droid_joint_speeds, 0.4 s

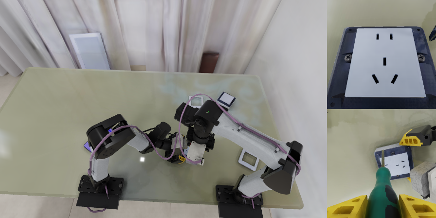R joints 56 89 88 -92 0 -109, 141 -104 204, -3 -5 -100, 26 96 -5, 28. L joints -50 111 38 34 35 24, 187 -63 23, -3 -85 -52, -100 3 2, 86. Camera -128 18 895, 54 4 -84, 7 -100 0

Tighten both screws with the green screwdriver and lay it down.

[0.00, 0.01, -0.04, 0.03, 0.00, 0.00, 1.00, 0.00, 0.00, 0.00, 0.00, 0.00, 0.00, 0.14]
